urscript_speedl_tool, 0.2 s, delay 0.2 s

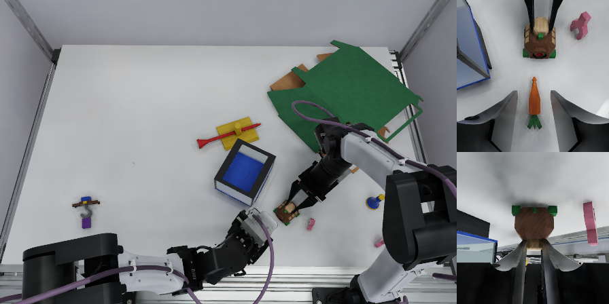R 170 811 227, -33 91 -26, 64 1 -77, 20. L 77 813 159, 68 41 61, 67 0 -75, 36. Camera 860, 0 91 42, 100 0 0

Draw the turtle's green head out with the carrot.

speedl(in_tool([0.000, 0.000, 0.000, 0.00, 0.00, 0.00]), a=5) # right
rq_move(255) # right
speedl(in_tool([-0.018, 0.001, 0.011, 0.00, 0.02, -0.01]), a=5) # left
rq_move(154) # left
